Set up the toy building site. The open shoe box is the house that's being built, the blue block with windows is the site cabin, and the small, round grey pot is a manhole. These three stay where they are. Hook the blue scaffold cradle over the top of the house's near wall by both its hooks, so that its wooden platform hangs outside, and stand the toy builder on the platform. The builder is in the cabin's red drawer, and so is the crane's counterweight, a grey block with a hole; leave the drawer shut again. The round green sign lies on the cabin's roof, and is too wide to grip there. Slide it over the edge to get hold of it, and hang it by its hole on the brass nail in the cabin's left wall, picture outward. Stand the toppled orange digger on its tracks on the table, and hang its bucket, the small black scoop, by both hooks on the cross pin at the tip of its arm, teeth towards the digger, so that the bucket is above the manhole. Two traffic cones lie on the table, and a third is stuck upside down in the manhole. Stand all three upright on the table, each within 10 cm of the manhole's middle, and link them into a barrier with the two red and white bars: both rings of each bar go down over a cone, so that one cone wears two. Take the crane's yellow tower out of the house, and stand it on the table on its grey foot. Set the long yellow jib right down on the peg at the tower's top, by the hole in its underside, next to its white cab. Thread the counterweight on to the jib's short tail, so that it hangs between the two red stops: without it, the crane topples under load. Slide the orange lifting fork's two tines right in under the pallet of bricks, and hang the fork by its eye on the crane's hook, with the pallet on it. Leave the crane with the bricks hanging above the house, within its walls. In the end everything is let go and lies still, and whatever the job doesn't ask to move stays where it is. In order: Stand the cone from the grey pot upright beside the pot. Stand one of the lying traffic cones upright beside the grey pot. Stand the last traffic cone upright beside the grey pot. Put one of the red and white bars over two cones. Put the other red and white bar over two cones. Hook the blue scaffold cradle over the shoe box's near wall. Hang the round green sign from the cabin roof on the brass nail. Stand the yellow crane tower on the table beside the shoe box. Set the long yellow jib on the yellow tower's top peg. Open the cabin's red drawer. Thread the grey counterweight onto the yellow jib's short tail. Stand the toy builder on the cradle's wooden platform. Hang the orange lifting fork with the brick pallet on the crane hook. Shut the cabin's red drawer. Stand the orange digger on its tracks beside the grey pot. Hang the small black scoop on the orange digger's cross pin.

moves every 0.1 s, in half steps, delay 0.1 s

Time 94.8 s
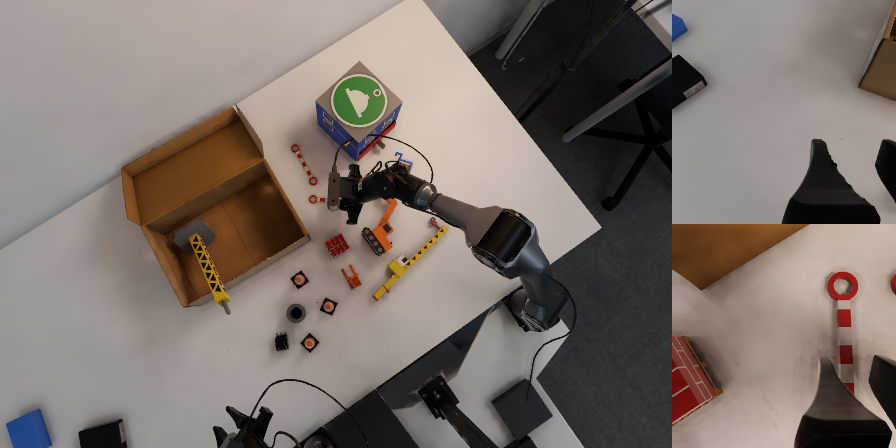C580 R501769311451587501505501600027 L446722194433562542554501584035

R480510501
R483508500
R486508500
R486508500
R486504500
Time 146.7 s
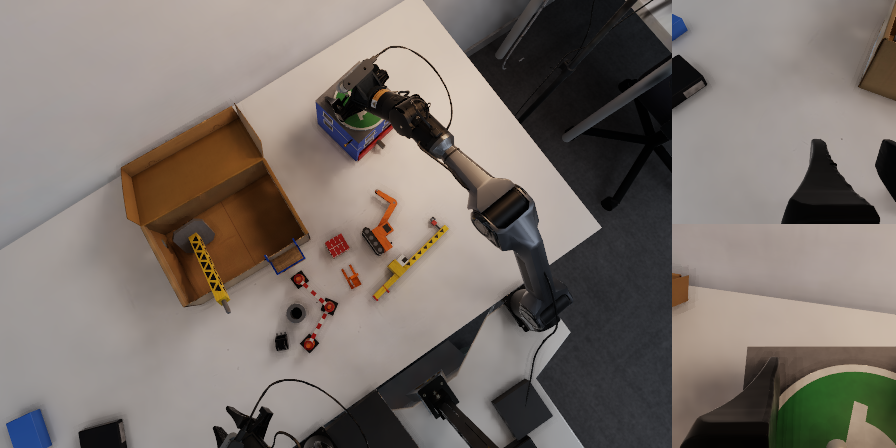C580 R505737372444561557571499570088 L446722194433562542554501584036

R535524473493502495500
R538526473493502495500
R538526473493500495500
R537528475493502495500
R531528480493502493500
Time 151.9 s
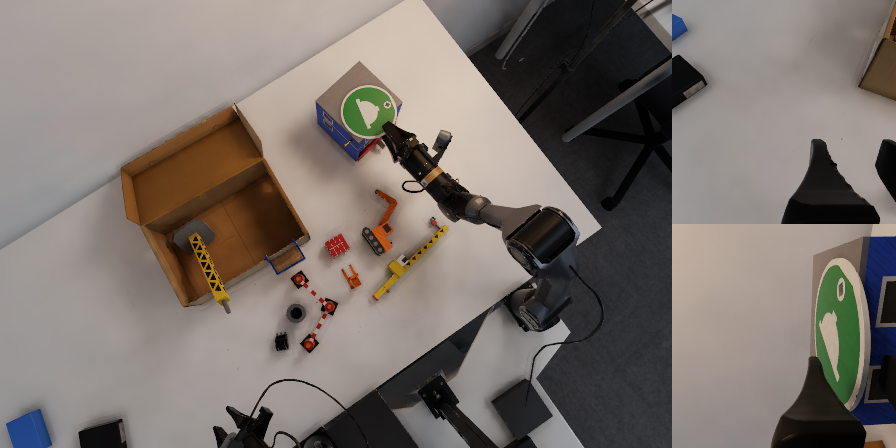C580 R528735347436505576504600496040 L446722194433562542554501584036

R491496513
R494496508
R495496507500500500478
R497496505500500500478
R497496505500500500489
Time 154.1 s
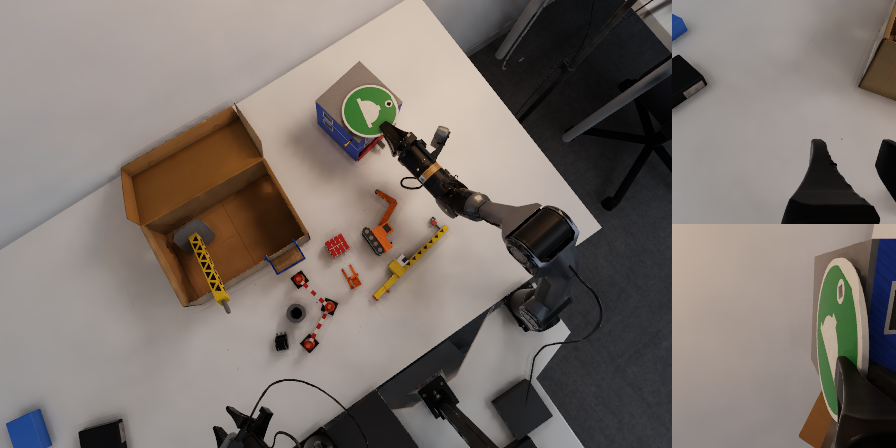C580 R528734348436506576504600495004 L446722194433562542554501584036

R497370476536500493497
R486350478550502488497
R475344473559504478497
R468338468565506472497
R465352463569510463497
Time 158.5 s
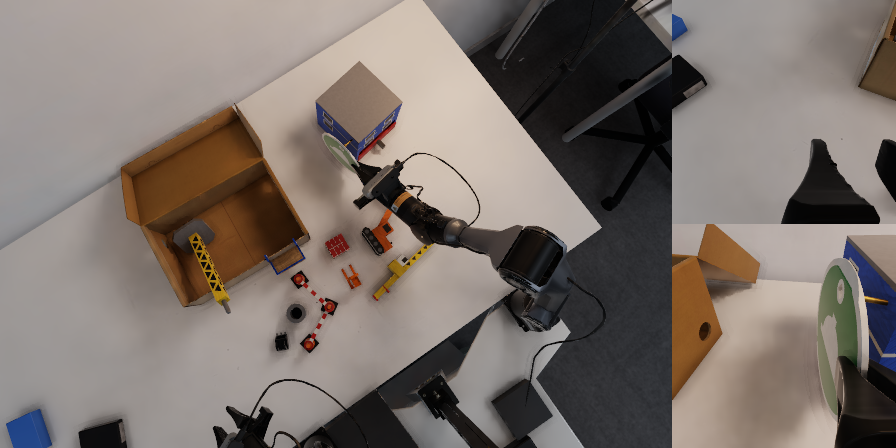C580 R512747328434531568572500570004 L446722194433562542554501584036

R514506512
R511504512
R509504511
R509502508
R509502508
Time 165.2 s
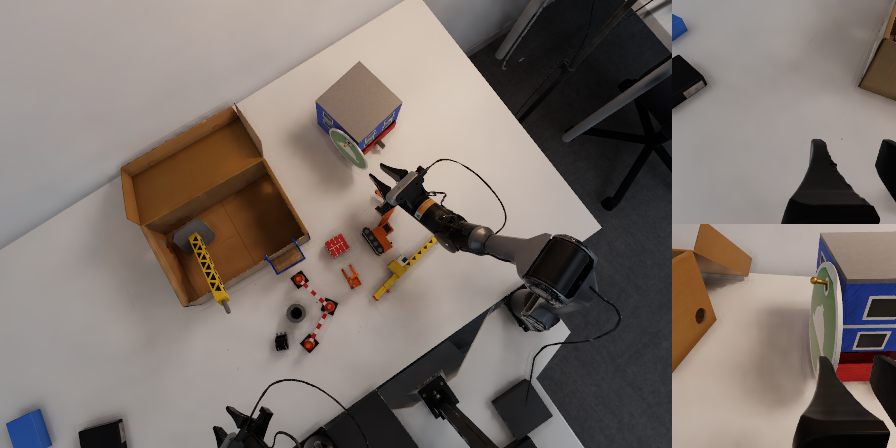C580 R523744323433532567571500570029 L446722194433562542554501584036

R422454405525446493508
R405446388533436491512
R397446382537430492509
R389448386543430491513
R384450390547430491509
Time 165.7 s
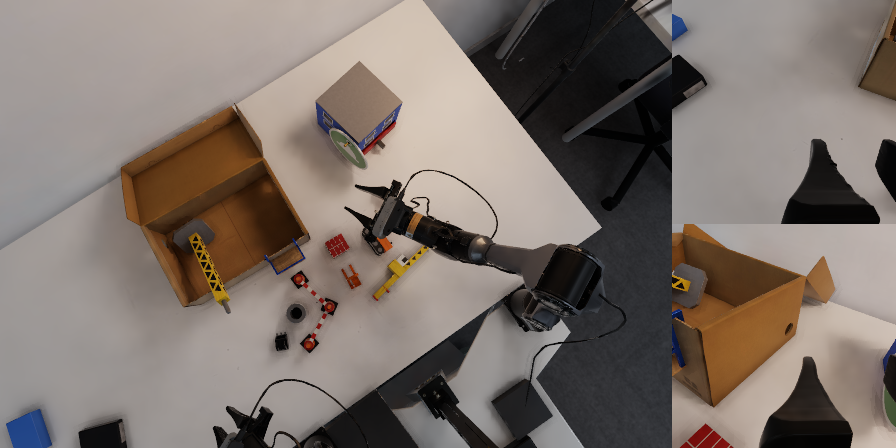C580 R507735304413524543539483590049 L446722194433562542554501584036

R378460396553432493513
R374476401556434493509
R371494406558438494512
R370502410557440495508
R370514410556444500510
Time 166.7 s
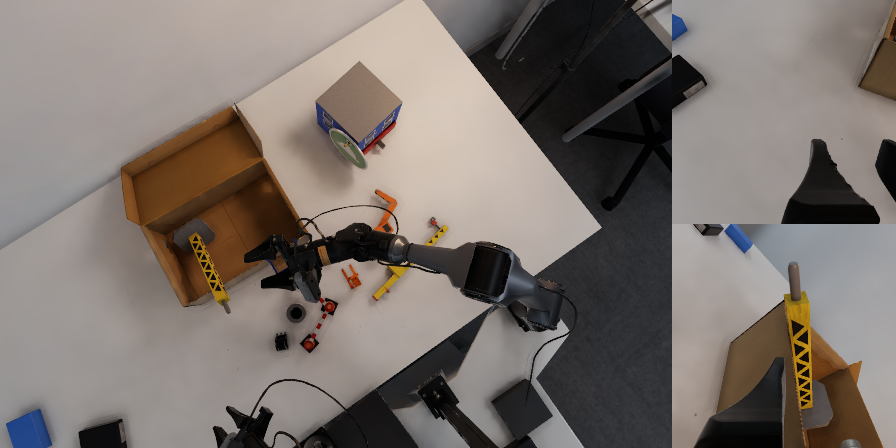C580 R456729263405514472472421554081 L446722194433562542554501584036

R464524468519488501500
R482514495510498500500
R492510509
R493510510
R493510510
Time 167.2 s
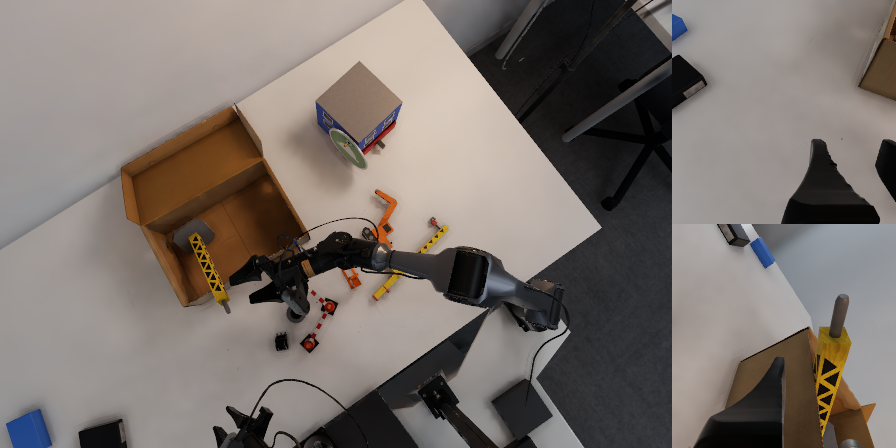C580 R450732255408515465470415543081 L446722194433562542554501584036

R493510510
R494508508
R498504506
hold
hold
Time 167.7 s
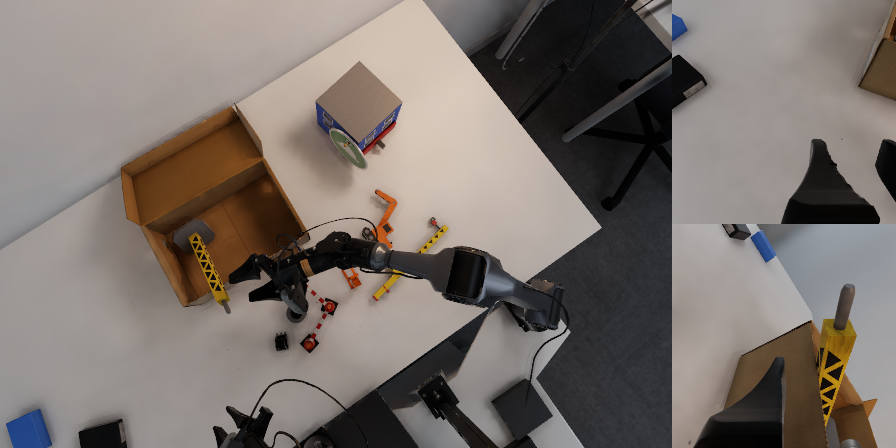C580 R450733256407516466469415542081 L446722194433562542554501584036

hold
R488500499498500499475
R478502497497500501475
R467504492497500501475
R460508484498500499486
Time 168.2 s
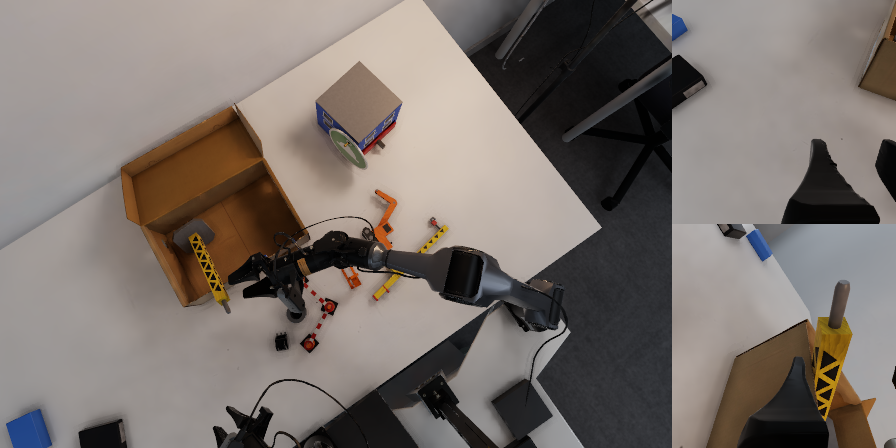C580 R447733257407515467471415544055 L446722194433562542554501584036

R454510478499498497493
R451510476
R463510479
R473510486
R487508491
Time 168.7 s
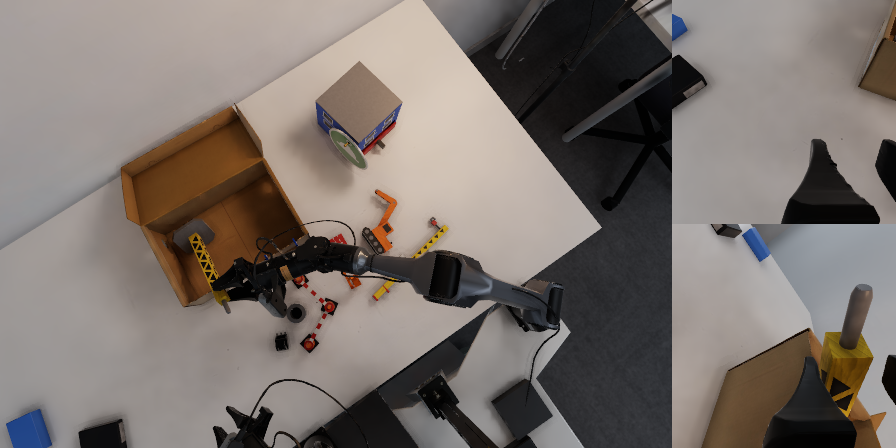C580 R438734254407515467470416545044 L446722194433562542554501584036

R493504493
R498502496
hold
R501502496500500500487
R501502496500500500487
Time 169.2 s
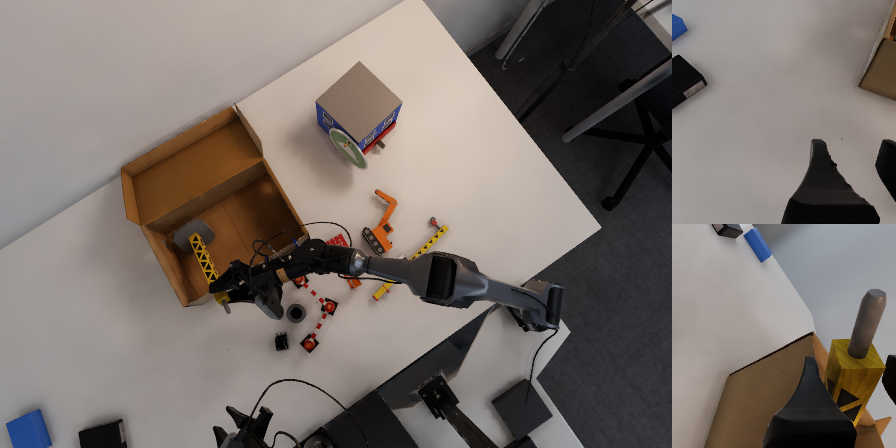C580 R437735253407516466470416545041 L446722194433562542554501584036

R501502498503500499494
hold
hold
hold
R501502498500500500468
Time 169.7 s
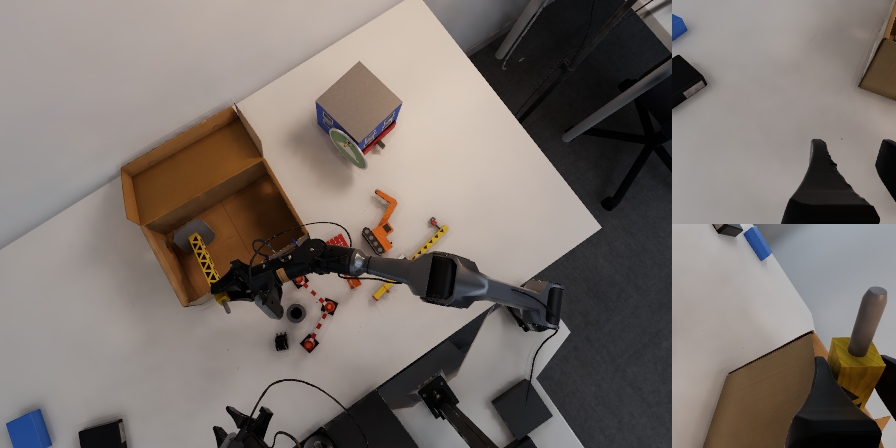C580 R437735253407516467470416544032 L446722194433562542554501584036

R501500498500500500468
R500500500500500500479
R500498500498500499479
R500498500497500501479
R500484500
R500472500
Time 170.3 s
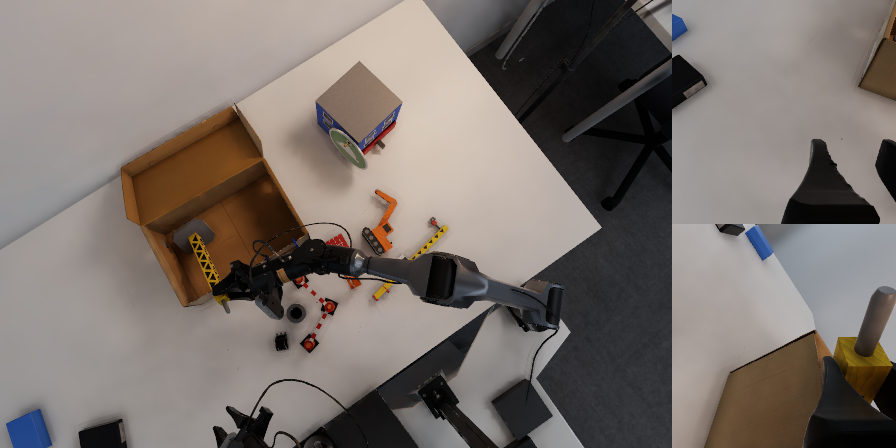C580 R437736253407516467470415544022 L446722194433562542554501584036

R510440507499500502490
R520408514502502504490
R538376529506502509490
R553352546511504515490
R565344564512508518490
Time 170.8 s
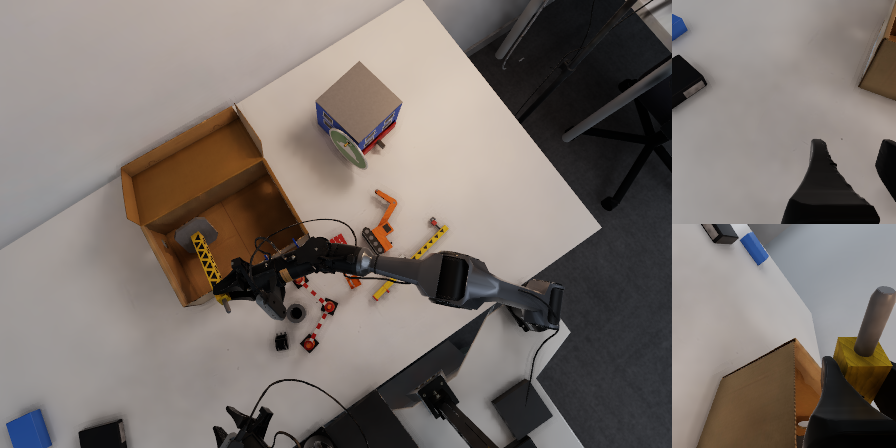C580 R440725255407517468468417546022 L446722194433562542554501584036

R571348569510508517490
R576356570507508517490
R577360568506508516490
R579366572503510517490
R580370575501512516490
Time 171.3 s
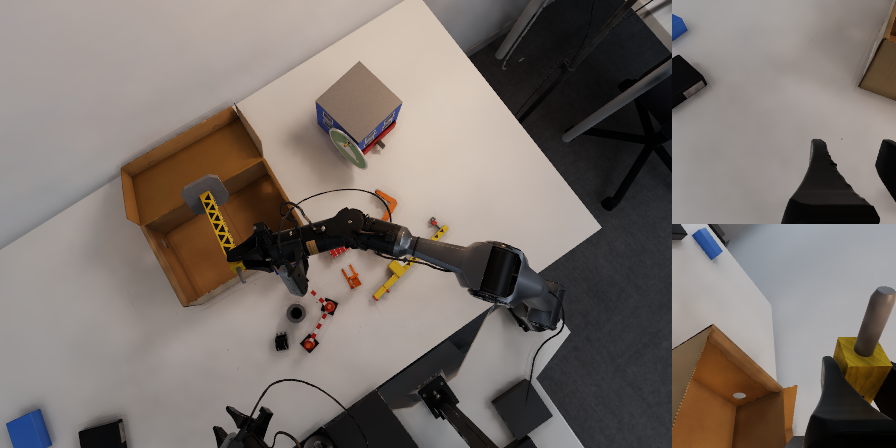C580 R454699270403510477480414546022 L446722194433562542554501584036

R582374581497514515490
R582380586493516514490
R580390595485518514490
R579400601479520512490
R572428613468522507490
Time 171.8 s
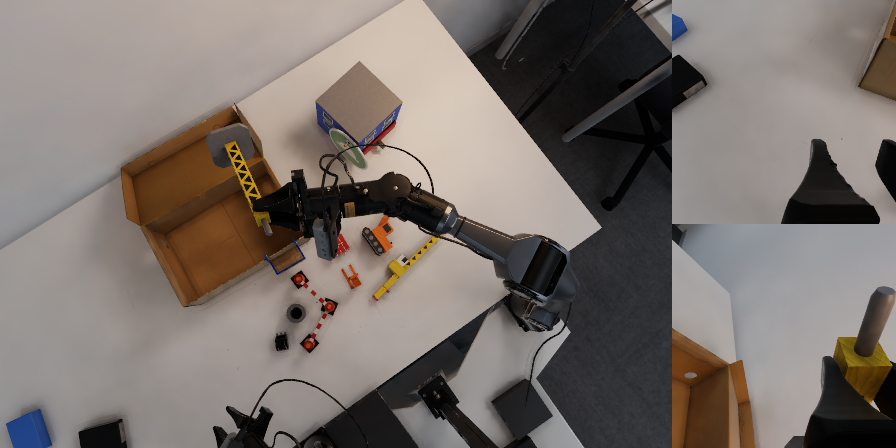C580 R469677289401501490494417555022 L446722194433562542554501584036

R569450621458522505490
R555492621447522500490
R543522617439522497490
R526564596435518492490
R512602584431516487490
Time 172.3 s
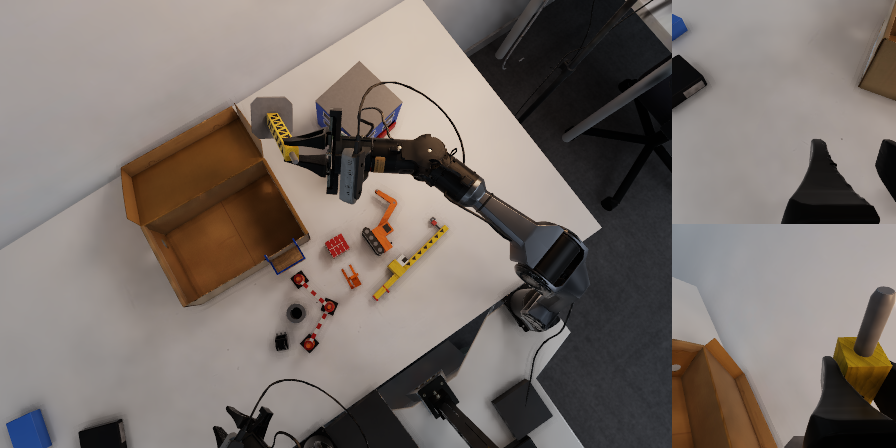C580 R480674314400501508506443582022 L446722194433562542554501584036

R504632564435516482490
R501644547437514478490
R504644529444512478490
R505640518449512479490
R506610509460510484490
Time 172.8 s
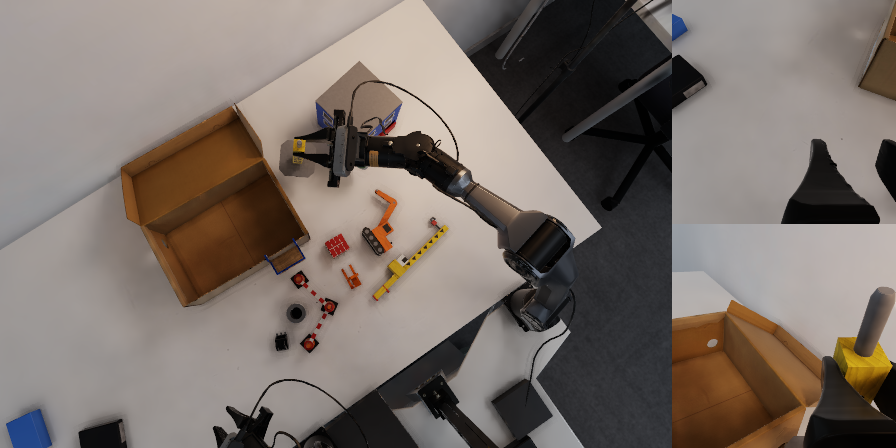C580 R482703323403521513510485598022 L446722194433562542554501584036

R507580505472508488490
R502538501487504494490
R498508499
R497494501
R497490501
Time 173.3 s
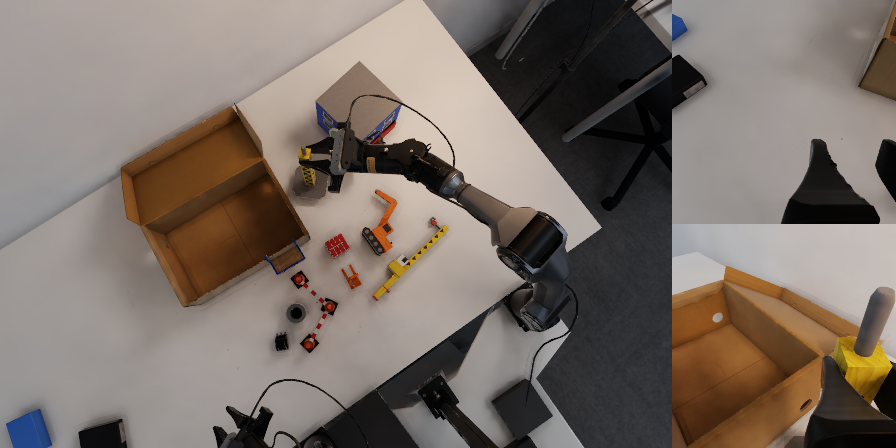C580 R483718324406531514514500599022 L446722194433562542554501584036

R499490502
R499490502
R499490502
R499490502
R499492502
R499492502
R499494502
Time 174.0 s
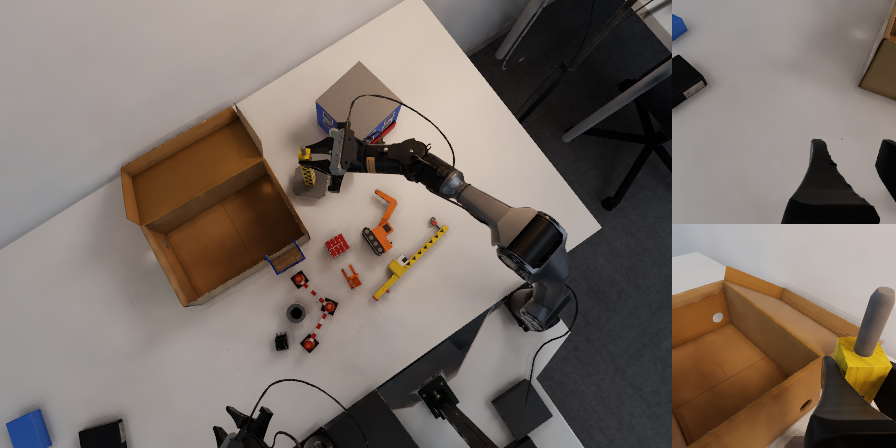C580 R483717324406531514514500599022 L446722194433562542554501584036

R499496502
hold
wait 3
R500510500
R502518501498500499490
R503530499
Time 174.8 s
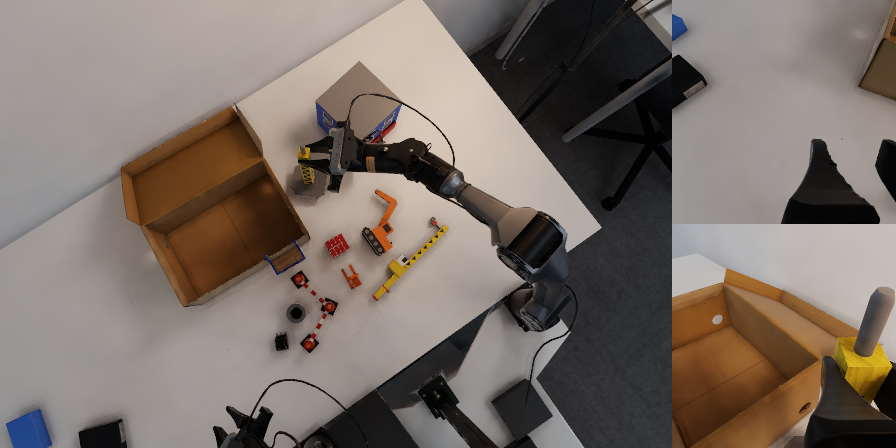C580 R483717324406530514514499599022 L446722194433562542554501584036

R503540499494500498490
R501540498494500498490
R502534497
R502522497
R501514496
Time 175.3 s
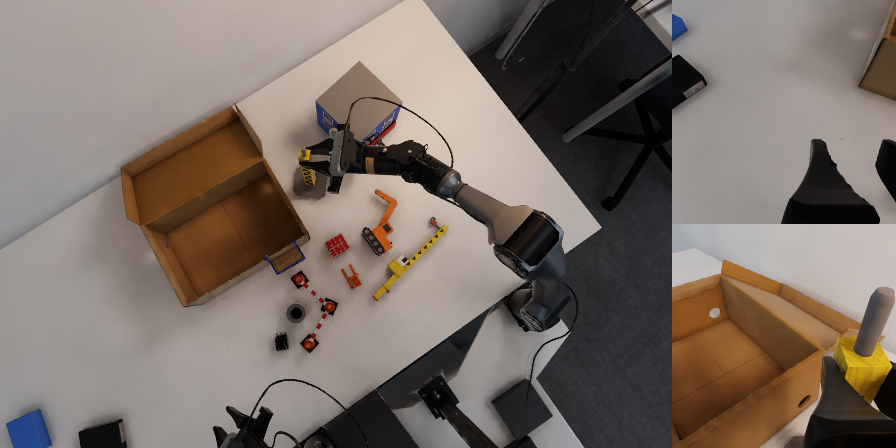C580 R483721324406531514515500599022 L446722194433562542554501584036

R501512496
R502510494
R502510494
R502512494
R501510496497498501516
R501508496497498501516
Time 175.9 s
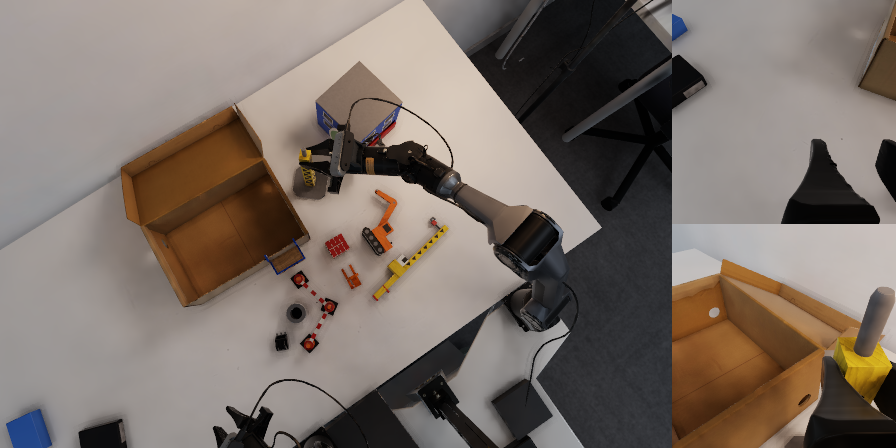C580 R483722324406531514515500599023 L446722194433562542554501584036

R501508496498500499513
R503510499
R502508501
R501504503
hold
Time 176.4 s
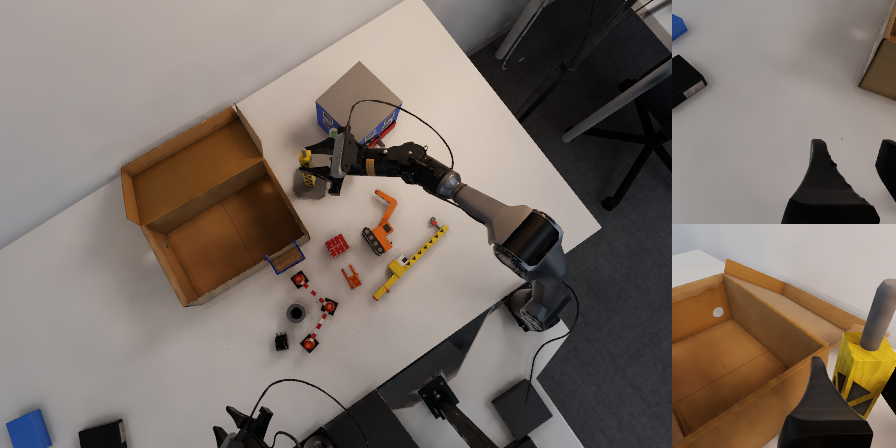C580 R483722323406531513514501599036 L446722194433562542554501584036

R519496501
R536490498
R543486498
R532480500
R526480498
R522482496
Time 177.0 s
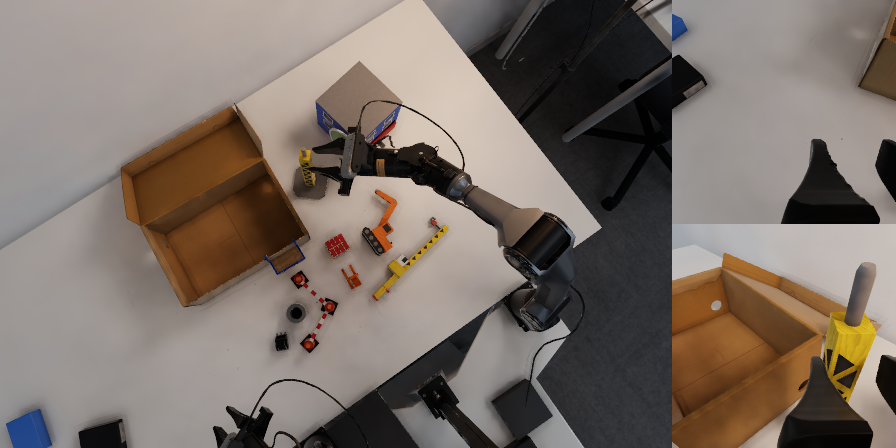C580 R489722323406532514515501599036 L446722194433562542554501584036

R523484494
R521484495
R521484495
R519484496
R519486496
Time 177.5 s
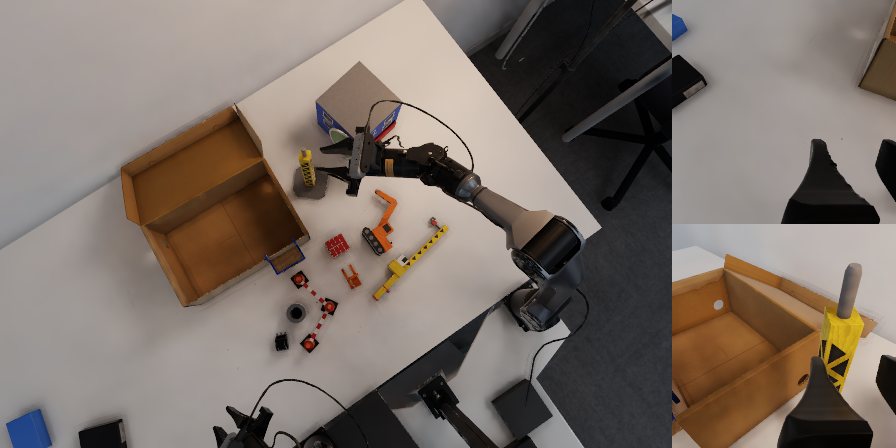C580 R493720323406532514515501599036 L446722194433562542554501584036

R515486496
R509490497
R505490496
R502492497
R502492497
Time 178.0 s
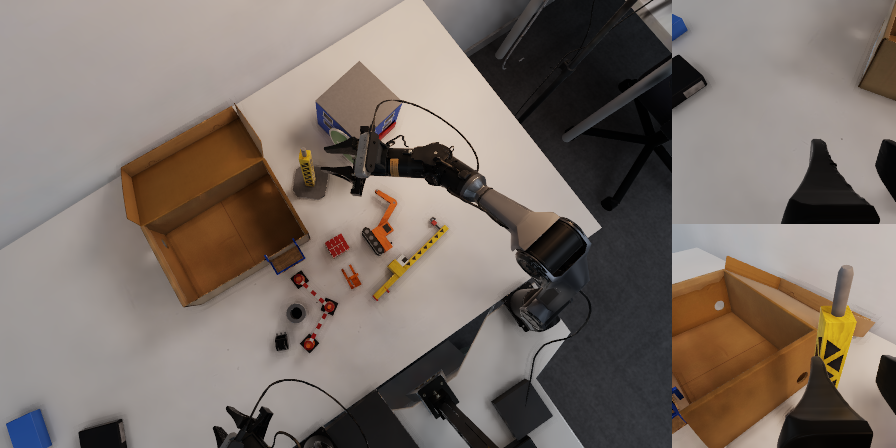C580 R495719323406532514516501599036 L446722194433562542554501584036

R502492497
R502494497
R503496499
hold
hold
hold
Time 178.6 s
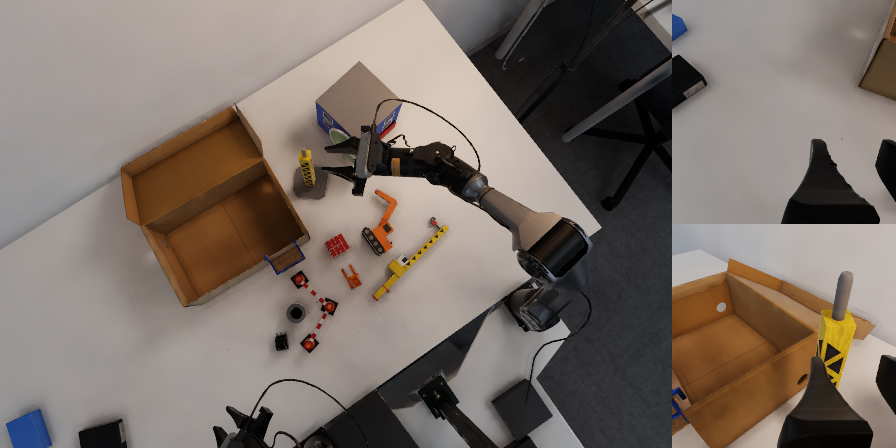C580 R495718322406531514515501599036 L446722194433562542554501584036

hold
R513502499508506496505
R526504501515512493505
R557516505531526480507
R581526510542536471505
R603544506547538457508
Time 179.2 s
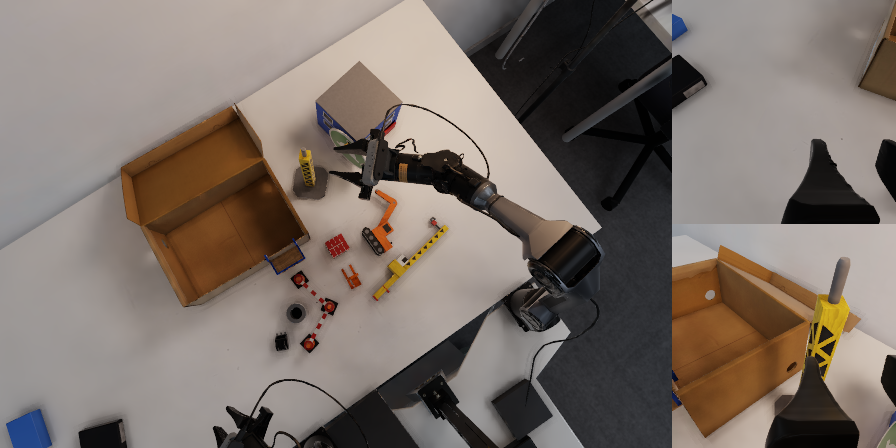C580 R501719321409535523521489597044 L446722194433562542554501584036

R614560504545536446506
R619576493536528435507
R622586485528522427505
R619594468521514424507
R579564477509504445505
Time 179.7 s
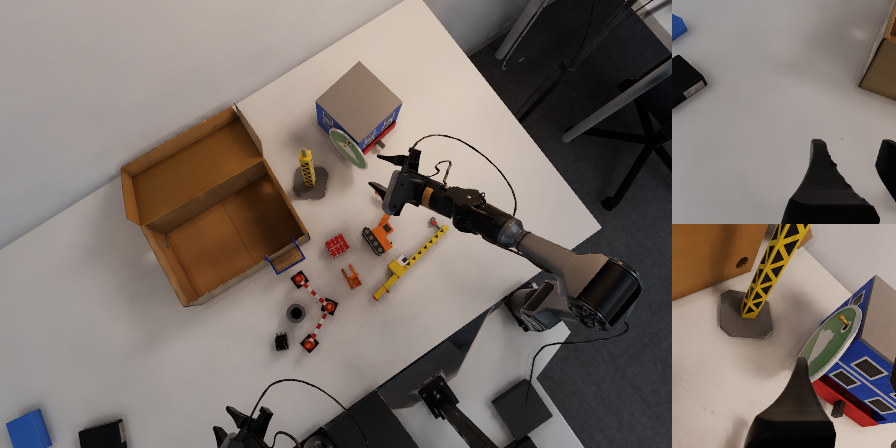C580 R525732319435556551526453584056 L446722194433562542554501584036

R578566469504496442500
R577570449491486435505
R590588423484478421505
R582594399474466419506
R572586389469460425500
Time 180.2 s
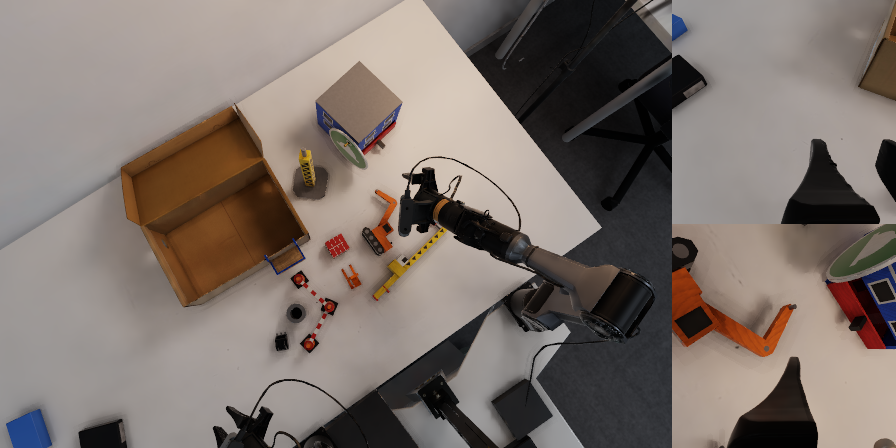C580 R542745310462579548496447585065 L446722194433562542554501584036

R552570383462452435506
R539558376458446442500
R522544374454442451505
R509532375451438459500
R501522396457450470500
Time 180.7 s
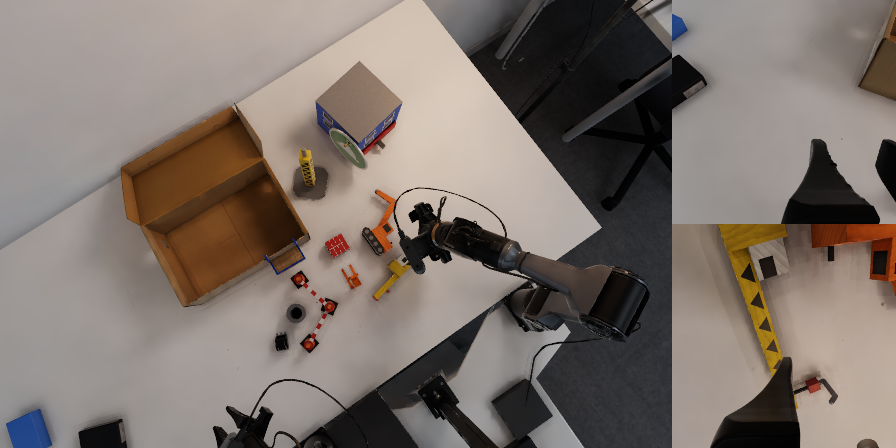C580 R552756288487598517449479584073 L446722194433562542554501584036

R498514418466460479500
R498508450479478488500
R499506473488488492500
R501504484492496494500
R500504490493498495500
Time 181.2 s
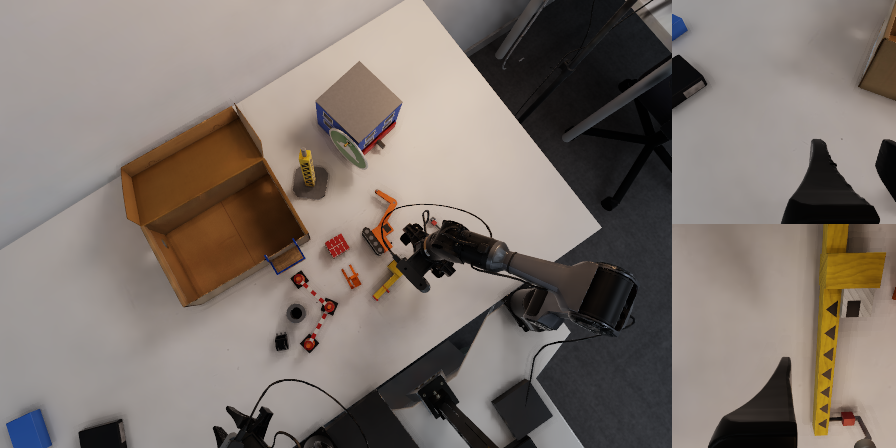C580 R551758277495600499432497573074 L446722194433562542554501584036

R500504490495498497500
R498504492495498497500
R500504493
R501502496
hold
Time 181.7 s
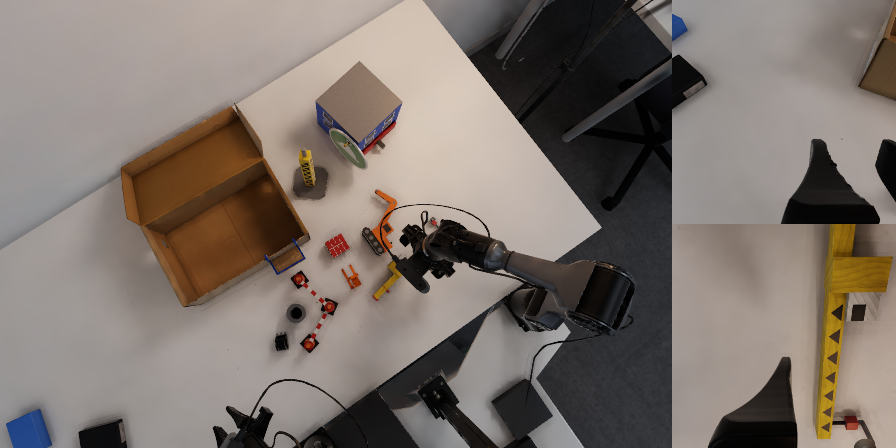C580 R551758276496600497431500572074 L446722194433562542554501584036

hold
hold
hold
R498512499500500500475
R498522499500500500475
R496538499500502500474
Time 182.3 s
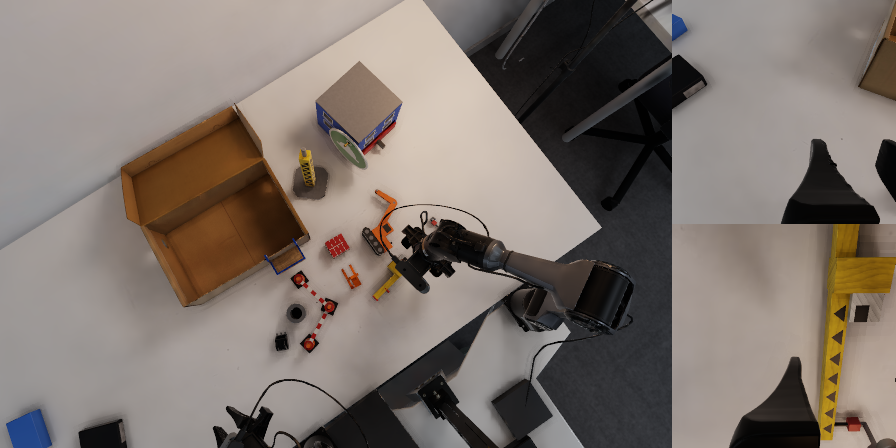C580 R551759275497600496431501572056 L446722194433562542554501584036

R497550501502502501486
R498558499502502501493
R498560499
R498548499
R500536500
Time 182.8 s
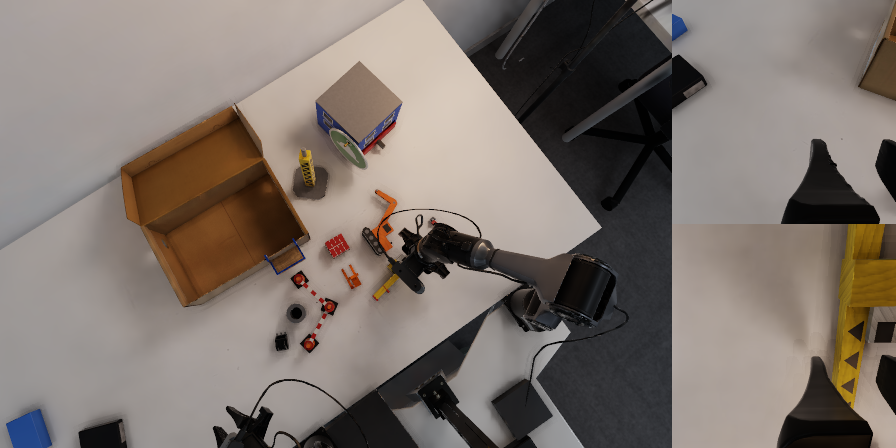C580 R551768275498600496431501572036 L446722194433562542554501584036

R500520500
R502512501
R503508499
R503506499
R504506498500500500487
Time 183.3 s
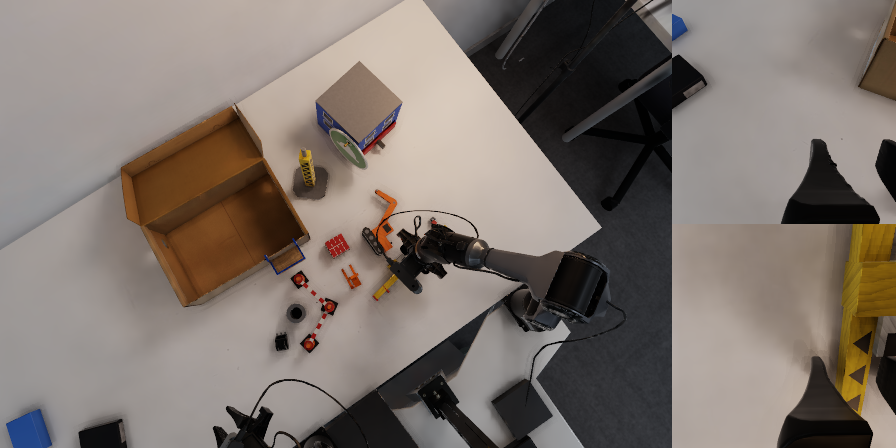C580 R550771275497600496431501573036 L446722194433562542554501584036

R506506499500500500487
R503504499500500500494
hold
hold
hold
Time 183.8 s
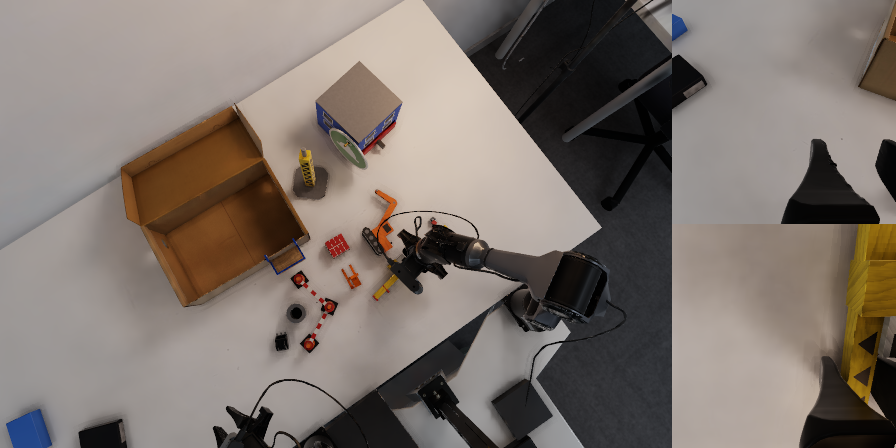C580 R550772275497600496431501573024 L446722194433562542554501584036

R500500500500500500476
R501500498500500500476
R501500498500500500488
R502500501500500500487
R502500501500500500487
R501484498501502503490
R498470496501504506490
R482438490503516524490
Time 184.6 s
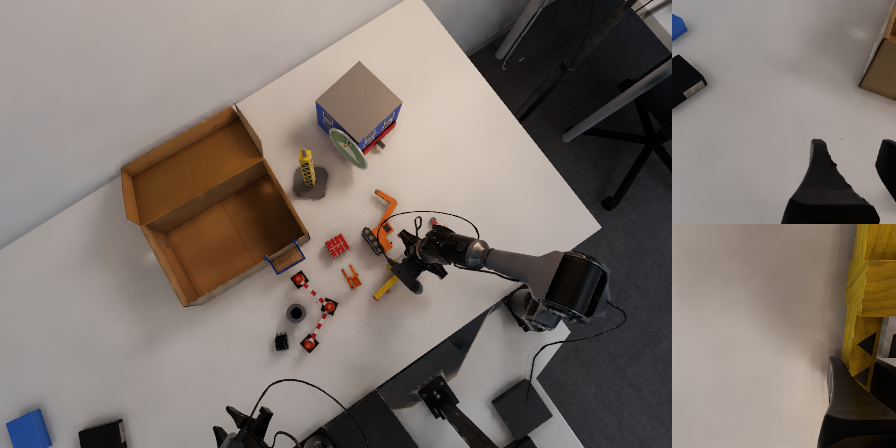C580 R550771275497600496431500573014 L446722194433562542554501584036

R466410486503530541490
R440396488500546556490
R417396496496558565490
R402394508492564568490
R397392516487568569490
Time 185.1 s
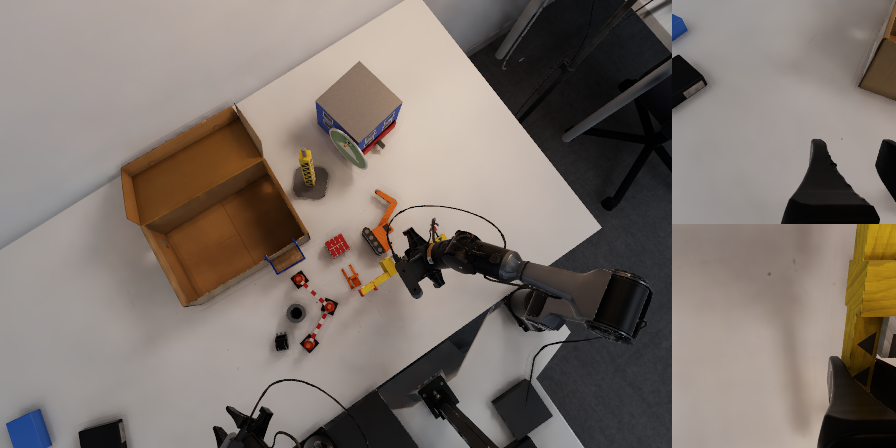C580 R541756273467594502454483587014 L446722194433562542554501584036

R395386522480568567490
R392380530477568569490
R392370537474566569490
R397364540471564570490
R403360545465562571490
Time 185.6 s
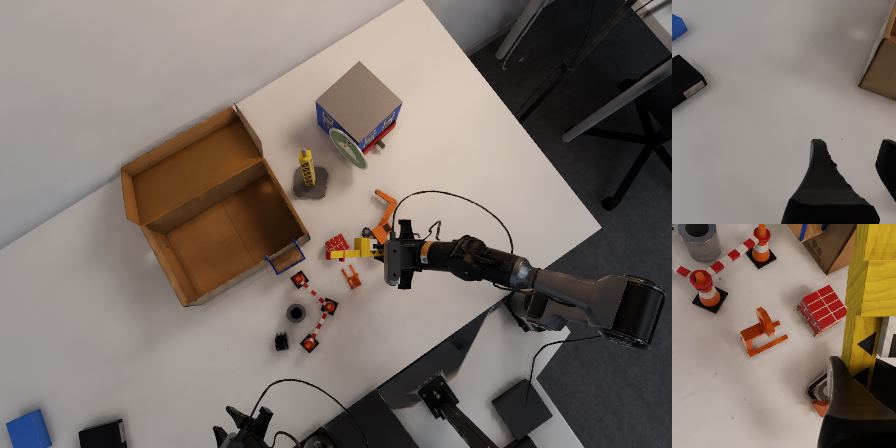C580 R522738276435575513506488599014 L446722194433562542554501584036

R409360547463560571490
R416364551459558569490
R422368553456556567490
R428372555453554567490
R433374558452552569490
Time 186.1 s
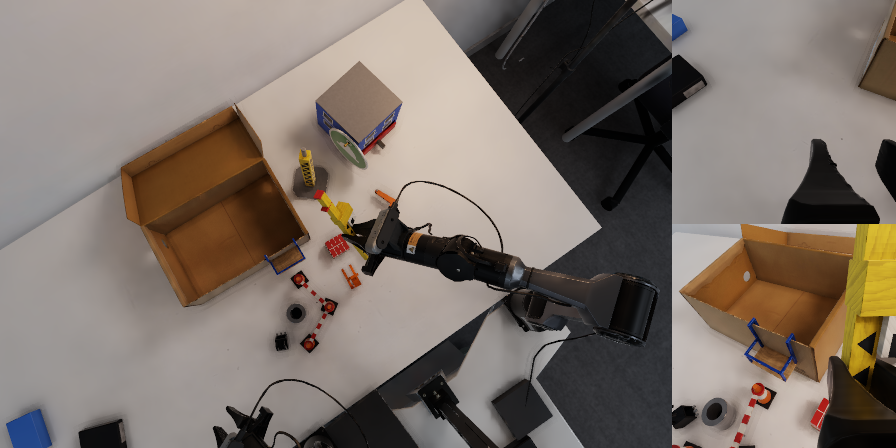C580 R504716285416547528543525587014 L446722194433562542554501584036

R438380562451550571490
R444386563451548571490
R448394564448544571490
R450400565451542571490
R451412568450540572490
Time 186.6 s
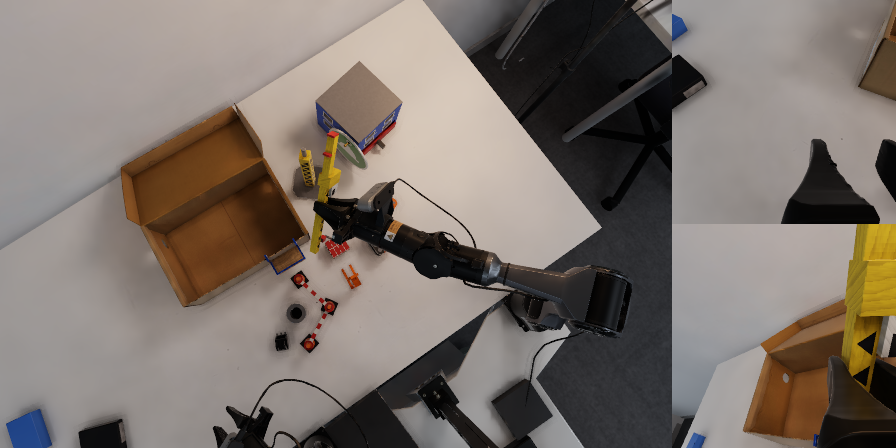C580 R491698296414523546547572551014 L446722194433562542554501584036

R451422571450538572490
R446446574450536572490
R439466577450534572490
R446494564461526560490
R456512552470520547490
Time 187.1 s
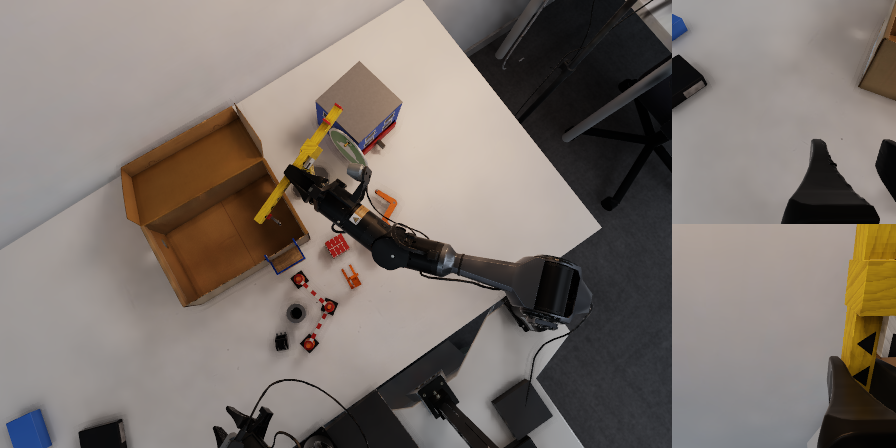C580 R478692311423506564516598510014 L446722194433562542554501584036

R476510532485512529490
R490500515497506518490
R498480503505502511490
R500470500506500509490
R500472500507500505490
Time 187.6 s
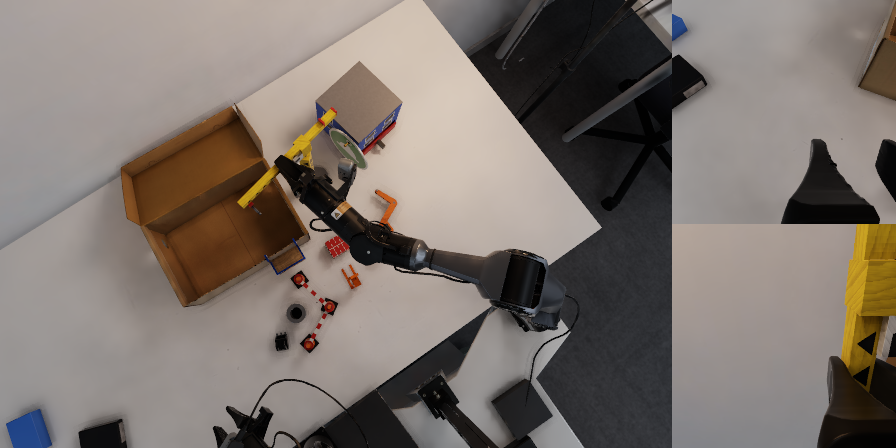C580 R474698316428503569502600497014 L446722194433562542554501584036

R500474500507500505490
R500474500507500505490
R500474500507500505490
R502476501507500505490
R502480501
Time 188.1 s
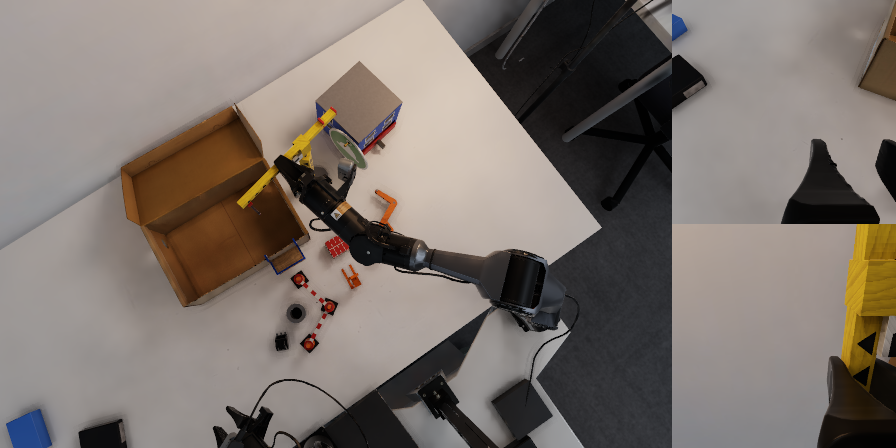C580 R474698316428502569501600498014 L446722194433562542554501584036

R502484501
R502488501
R502492501
R502494501
hold
